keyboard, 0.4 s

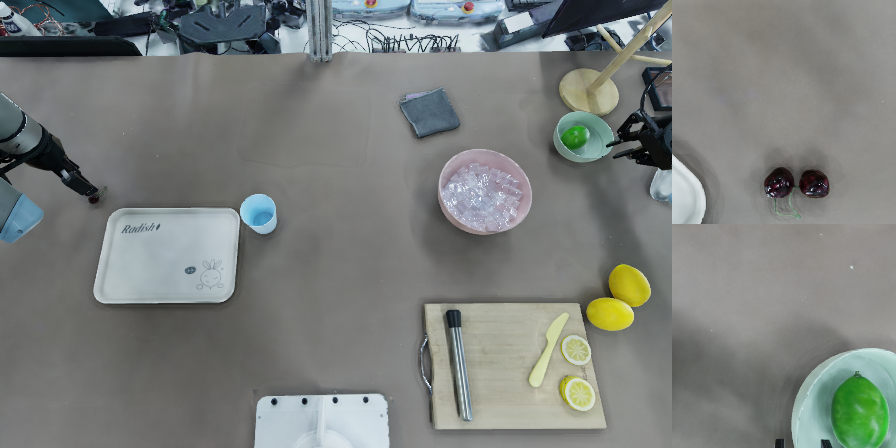R 646 739 447, -17 95 25, -55 -30 78, 26. L -570 757 375, 0 100 0, -70 0 71, 76. Camera 823, 0 94 34, 100 0 0

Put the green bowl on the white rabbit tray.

R> a2 f9 w2 x1
